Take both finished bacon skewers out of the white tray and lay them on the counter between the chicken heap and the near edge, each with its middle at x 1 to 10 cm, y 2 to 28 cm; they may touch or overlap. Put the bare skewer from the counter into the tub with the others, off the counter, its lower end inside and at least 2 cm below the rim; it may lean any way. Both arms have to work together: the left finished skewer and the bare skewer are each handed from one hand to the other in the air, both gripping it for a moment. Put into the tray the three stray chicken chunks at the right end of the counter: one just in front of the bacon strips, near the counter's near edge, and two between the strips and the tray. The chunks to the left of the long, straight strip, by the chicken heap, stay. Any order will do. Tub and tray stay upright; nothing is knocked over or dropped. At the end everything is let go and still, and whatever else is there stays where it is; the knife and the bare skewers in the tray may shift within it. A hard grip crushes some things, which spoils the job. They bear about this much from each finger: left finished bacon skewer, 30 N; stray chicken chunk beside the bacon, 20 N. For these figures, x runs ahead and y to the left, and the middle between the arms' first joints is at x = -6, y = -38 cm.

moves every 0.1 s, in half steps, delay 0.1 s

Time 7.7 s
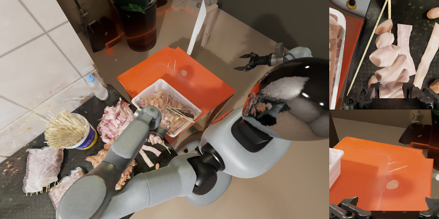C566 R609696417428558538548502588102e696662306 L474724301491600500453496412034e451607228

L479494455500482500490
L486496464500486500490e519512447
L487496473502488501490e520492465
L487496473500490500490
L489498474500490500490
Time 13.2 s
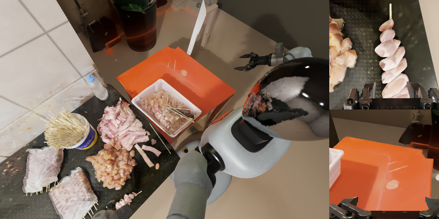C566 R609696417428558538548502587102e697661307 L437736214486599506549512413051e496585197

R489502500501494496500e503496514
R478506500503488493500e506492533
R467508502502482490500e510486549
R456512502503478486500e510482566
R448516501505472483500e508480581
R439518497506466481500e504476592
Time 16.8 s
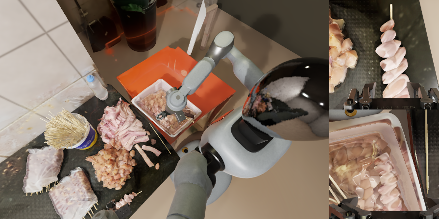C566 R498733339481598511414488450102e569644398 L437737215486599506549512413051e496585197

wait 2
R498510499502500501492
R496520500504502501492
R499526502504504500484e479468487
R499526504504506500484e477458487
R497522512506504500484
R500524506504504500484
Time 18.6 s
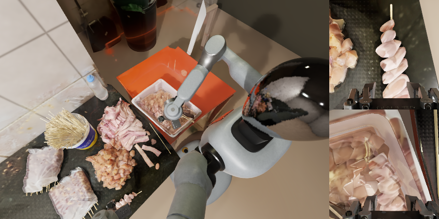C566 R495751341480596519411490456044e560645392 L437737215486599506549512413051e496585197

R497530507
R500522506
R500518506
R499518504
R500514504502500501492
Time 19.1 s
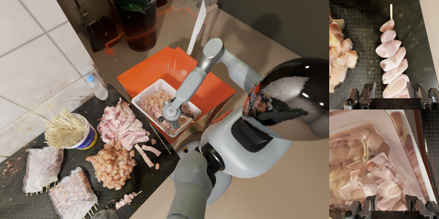C566 R494756342480596519411490456044e560647392 L437737215486599506549512413051e496585197

R501508503502500501492
R504508501501500498484
R504506500501500498484
R503506499500500500484
R503506499498500499484
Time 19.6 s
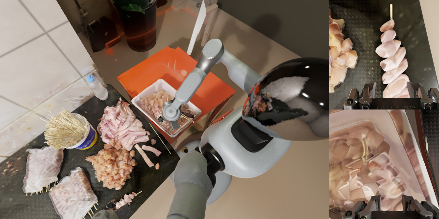C566 R493756342479596520410490457030e559648391 L437737215486599506549512413051e496585197

R504506500498500499484
R504504500501500498492
R504492500501500498492
R506480502501500498492
R506472502
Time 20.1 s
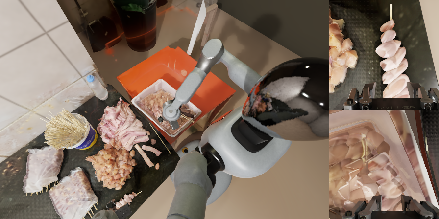C566 R494756342481596520410491456029e560647392 L437737215486599506549512413051e496585197

R499466502499498502490
R500466500501494503490
R502466501501492503490
R501466498501492503490
R499476502
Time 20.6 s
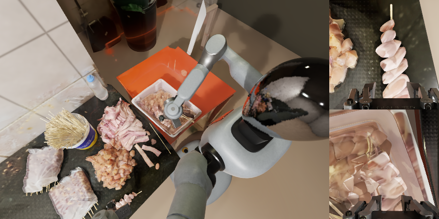C566 R494749342478596519413489452029e561642393 L437737215486599506549512413051e496585197

R501476498503486503490
R503470497505474504490
R503474499505478504490
R504480500504478506490e523492513
R503478497506470507490e527494518
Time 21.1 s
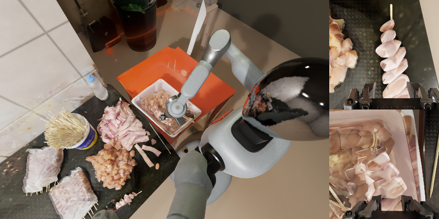C566 R494743342471594518423488437029e565637395 L437737215486599506549512413051e496585197

R506478491504466506490
R503476493505464509490
R505476498507466509490
R508478497506466507490e536494519
R508478497506466507490e539500520
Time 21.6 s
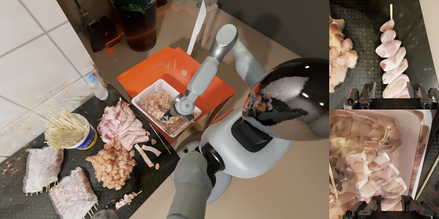C566 R495739340461591512446487417029e571634398 L437737215486599506549512413051e496585197

R504478495505468509490
R504480495504472506490
R504484500505476504490
R501490503503488503490e519504507
R503496503e510512506
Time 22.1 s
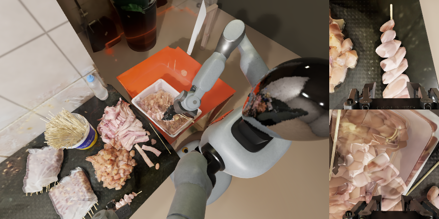C566 R495735339454589504470489405029e578632401 L437737215486599506549512413051e496585197

R501496498
R498494499
R497494501
R499496502
hold
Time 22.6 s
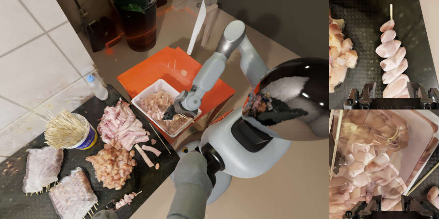C566 R496734339454589504470488405029e579633402 L437737215486599506549512413051e496585197

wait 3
L496496499e502498501
L486488497497500501500e500494506
L469476492494498504500e498486514
L451460489491498507500e497480525
L437448490487500510500e495474533
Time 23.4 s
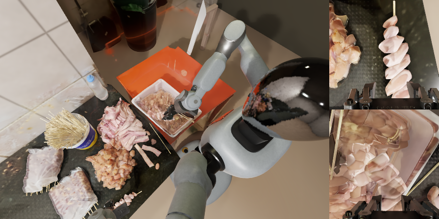C566 R496734339454589504470488405029e579633402 L433733215484599503549510413051e495582200

L427438494485502511500e494470541
L421430505482502512500e490468548
L413422519482504512500e488468556
L412418536484506513500e485466563
L414414554484508513500e485468569
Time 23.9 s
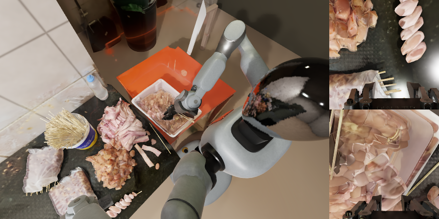C566 R496734339454589504470488405029e579633402 L413715219475596490546503411051e492575213

L420416576483510510500e482470577
L427422602484512509500e476474585
L437432624486514507500e475478589
L455446644487516506500e475484594
L476462661488518502500e473490599
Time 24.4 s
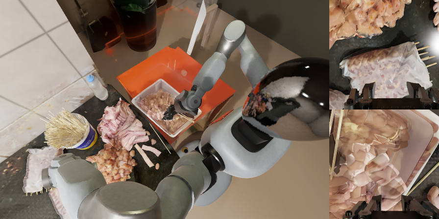C566 R496734339454589504470488405029e579633402 L399699243468593481538494408051e487569232

L499482674490520498500e472498601
L522498681491520494500e472506601
L550516686494522489500e474512602
L573530683493522484500e475520600
L597544673493522480500e474526597
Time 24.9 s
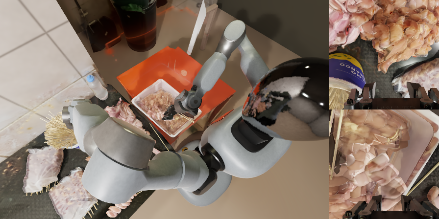C566 R496734339454589504470488405029e579633402 L406699289471594479521485403051e480570258

L616550663496522479500e478532592
L633554646494520476500e480536587
L645554627493520474500e482540583
L648550609495518474500e485540576
L648542592495516474500e488540566
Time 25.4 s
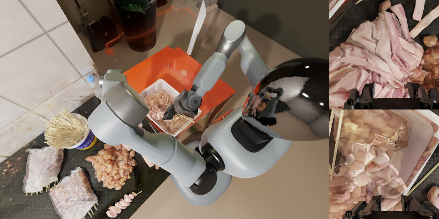C566 R496734339454589504470488405029e579633402 L445714329492597477497477403051e474580282

L643534573493516474500e489540560
L629528559495514474500e492538551
L613520546496510479500e494532541
L591512532496508483500e495526533
L566508522498506488500e497518523
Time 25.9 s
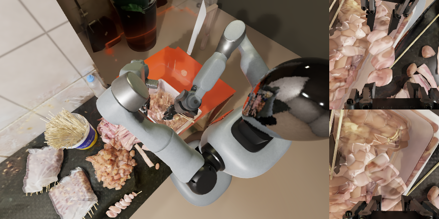C566 R496734339454589504470488405029e579633402 L478721342510596473481475405051e472588294

L536504512499504493500e499510513
L513500505e500504506
L500498504
L499498504
hold
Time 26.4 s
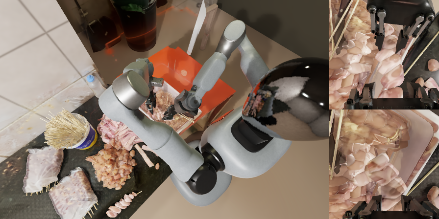C566 R496734339454589504470488405029e579633402 L482721343512595472479475406051e471591296

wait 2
L501520492500500500508
L502536484500500500508
L502530479499500502506
L502522486e470524488
L501524487e464530488
L507524488
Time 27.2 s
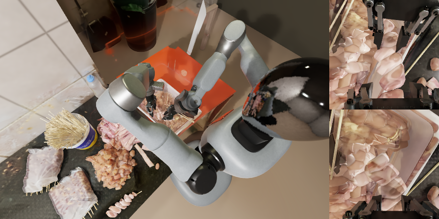C566 R496734339454589504470488405029e579633402 L482728341511595472480475405059e468594296

L506518491
L502512494
L502510494e481518493
L500512494e478520491
L505512493
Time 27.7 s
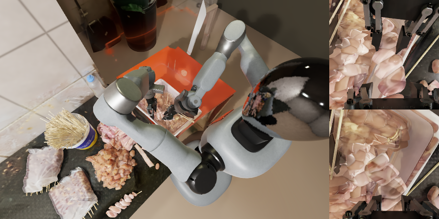C566 R496734339454589504470488405029e579633402 L483732339511595472480475405059e464598296

L502512494
L501512496
L500508496500500500493
L500504496498500499493e488512493
L499502497500500500486e488512493
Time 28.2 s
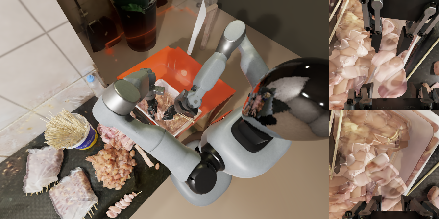C566 R496734339454589504470488405029e579633402 L483734338512595471479474406053e463600295

L499500502501500498486
L499500502500500500486
L500500500500500500486
L500500500500500500486
L498500499500500500486
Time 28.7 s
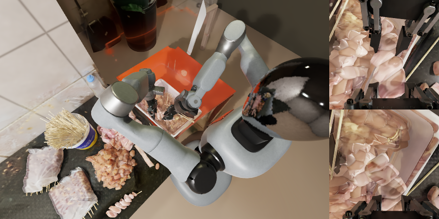C566 R496734339454589504470489405029e579633402 L483734339512595472479475406039e462601295

L498500499500500500493
L500500500500500500493
L500500500500500500493
hold
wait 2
R500498500500500500520
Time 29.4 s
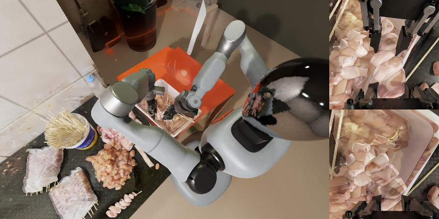C566 R496734339454589504470489405029e579633402 L483734339512595472479475406039e462601295

R500498500500500500520
R504492500500500500515
R509488499500500500505
R512480498e517506507
R513476499e519506507
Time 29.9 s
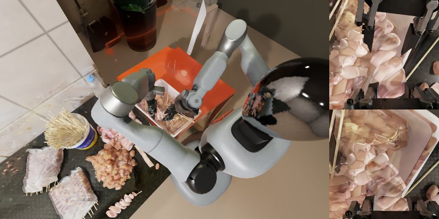C566 R497732339453588504470489405048e581632402 L483734339512595472479475406039e462601295

R515474495
R512480498
R509480499
R513478499
R512480498
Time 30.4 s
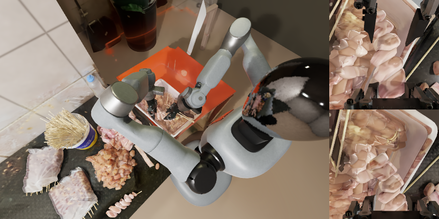C566 R500726338453588504470488405048e584631404 L483734339512595472479475406039e462601295

R507488499502498501492e509506504
R504494500501498498492e507510505
R503498497498500499484
R501498503500502500484
R502500501500500500484
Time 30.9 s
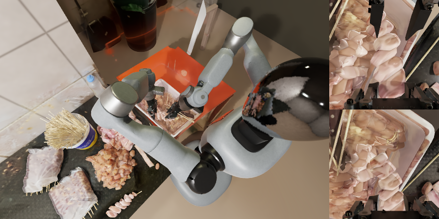C566 R501724338454588504470489405035e586631404 L483734339512595472479475406039e462601295

R501500498500500500484
R500500500500500500488
R502502501500500500493
R501502498
hold
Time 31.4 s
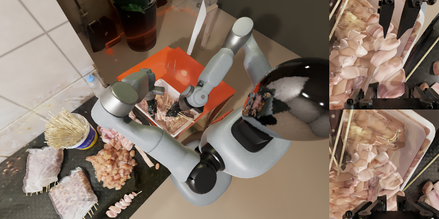C566 R501724338453588504470489405015e586631404 L483734339512595472479475406039e461601293

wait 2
L495494474501492496490
L490488451503484493490
L486486434503482493490
L490486434504482491490
L493484432504482491490
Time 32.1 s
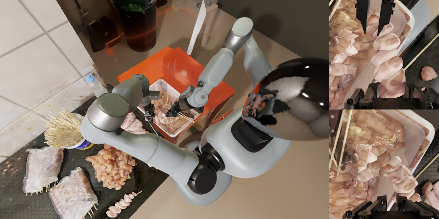C566 R501724338453588504470488405015e586631404 L481731328521595477490479403039e456599279

L490486434504482491490
L492486434504482491490
L490486434503482493490
L490486434503482493490
L490488434501482492490
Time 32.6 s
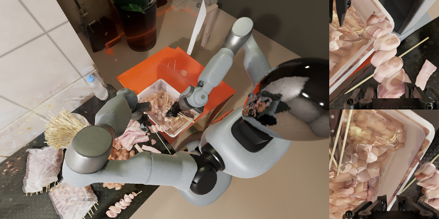C566 R501724338453588504470488405015e586631404 L478727311531594485506482402039e451599253

L489490435503484493490
L488492439502484494490
L492494445502486494490
L490496449503488497490
L493498454503490497490
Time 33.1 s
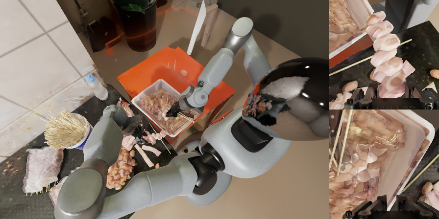C566 R501724338453588504470488405015e586631404 L474725298537592492518484403039e452603232

L493498458501490496490e518504449
L493498463501492498490e520496461
L492500467501492498490
L493502465501492498490
L491502464503492499490
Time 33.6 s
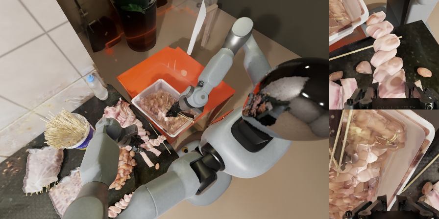C566 R501724338453588504470489405015e586631404 L472724288540592496525485404039e457605218

L491502464503492499490e527478476
L491504464500492500490e528472485
L489502459499492502490
L489504459502492501490
L486506455502490501490
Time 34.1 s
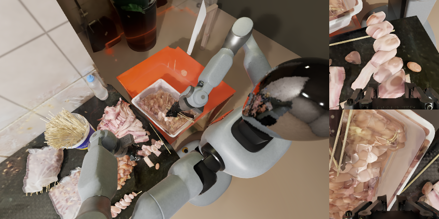C566 R501724338453588504470489405015e586631404 L469725279540592501532487406039e463600211

L484506453501490503490
L482508448501490503490
L483510446501490503490
L480512442499488504490
L476510441500488504490
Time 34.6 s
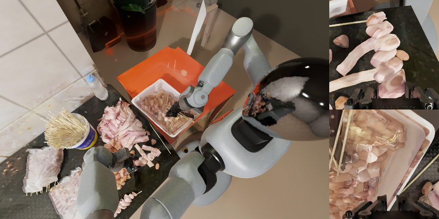C566 R501724338453588504470489405015e586631404 L465727266538592506541489409039e471594207

L475512438500488504490
L474512436500488504490
L473516438500488504490
L473522438500488504490
L476530443501490503490
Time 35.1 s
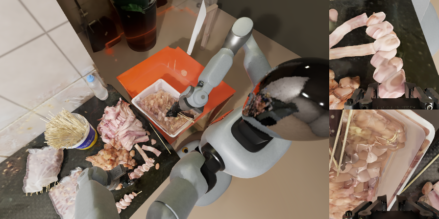C566 R501724338453588504470489405015e586631404 L459731250534593511551492414039e476591205

L477536445501490503490
L479544455501492503490
L482550460501494503490
L485550468502494501490
L486548471
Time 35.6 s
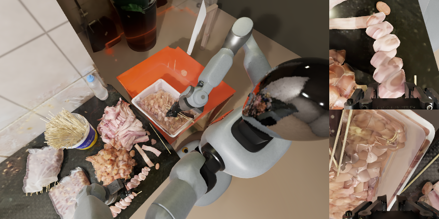C566 R501724338453588504470489405015e586631404 L454743239532594514556494417039e474595203

L489540480
L494534487
L497528492
L500526494
L500516496499498502514
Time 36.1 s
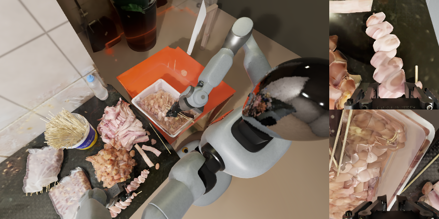C566 R501724338453588504470489405015e586631404 L453751237532594515556494418039e469601202

L500506496500498500512
L500500496500500500508
L500500496
L501482496
L501462496
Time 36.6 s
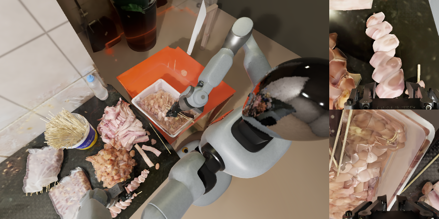C566 R501724338453588504470489405015e586631404 L453751237531594515557494418049e470600202

L501440498
L499430502
L499458502e528476494
L501488503e510498491
L506500502
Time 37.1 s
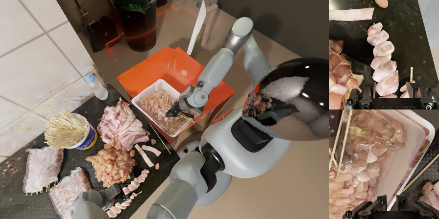C566 R501724338453588504470489405015e586632404 L452739237531594515557494418049e476593203

hold
hold
R501506498497502497500e496504499
R499520493491510490500e484516498
R494540483482520480500e468532494
R490552466473528472500e455548488
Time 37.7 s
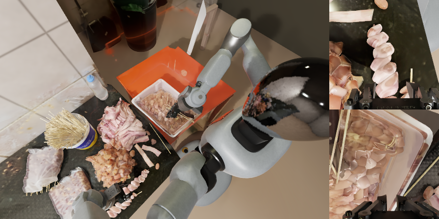C566 R502729336462592501462485409015e582636403 L453739237531594515557494418049e476594202

R488556450466534467500e448562484
R488554433461538463500e444570478
R489548416458538459500e444574473
R486534406458536459500e446574468
R485520403459534462500e453570466
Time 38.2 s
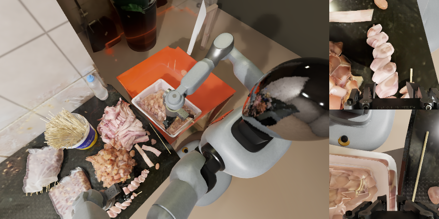C566 R502742316493596474429477434015e570651398 L453740237531594515557494418049e476594202

R484508412463528468500e463560468
R485500431471520475500e472546474
R487496458483512484500e483528483
R491498485493506495500e492512493
R494498498
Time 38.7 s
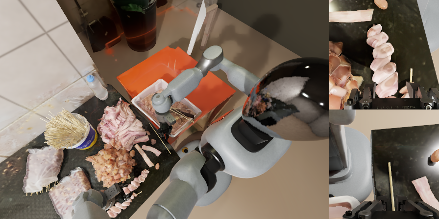C566 R500743301506589454416480450015e563662392 L453740237531594515557494418049e476594202

R496498500
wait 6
R501508496502500501500
R503516493503502503500
R507520488505500504500e486462498
R512518487e480448496
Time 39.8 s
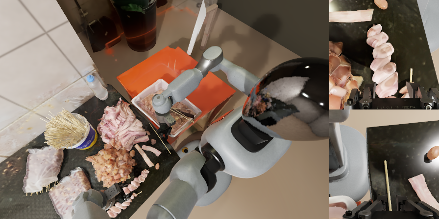C566 R499745299503589454415478452015e562661392 L453740237531594515557494418049e476594202

R509514499506498500500
R507514499506500502500
R507514494e487474495
R507514492504498501500e485468494
R507514499506498502500
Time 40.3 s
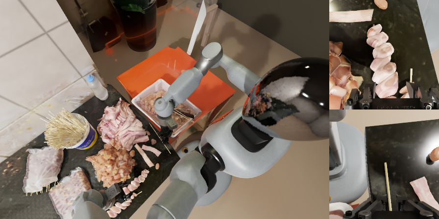C566 R499748298501590457415478452015e559654391 L453740237531594515557494418049e476594202

R509512495
R509510495
R506510496502500501500e495498496
R504510495
R506510496
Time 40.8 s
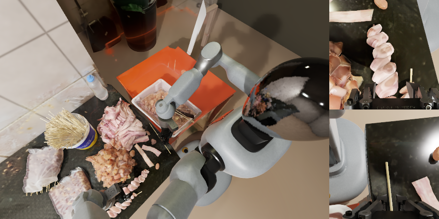C566 R500750297499591458415477452015e558653390 L453740237531594515557494418049e476594202

R504510495
R505510493
R502510494
R502508494
R501508496
